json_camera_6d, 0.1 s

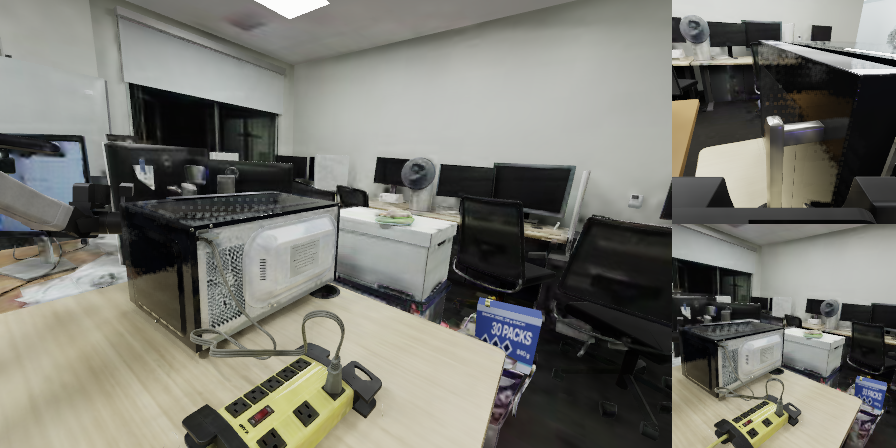R -448 42 787, 83 1 56, 55 19 -81, 31. Camera 377, 6 -97 -22
{"arm": {"position": [-0.448, 0.042, 0.787], "rotation": [0.119, -0.982, -0.149, 0.549, 0.191, -0.814], "gripper": 0.031}}

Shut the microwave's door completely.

{"arm": {"position": [-0.413, 0.016, 0.757], "rotation": [0.101, -0.974, -0.202, 0.419, 0.226, -0.880], "gripper": 0.032}}
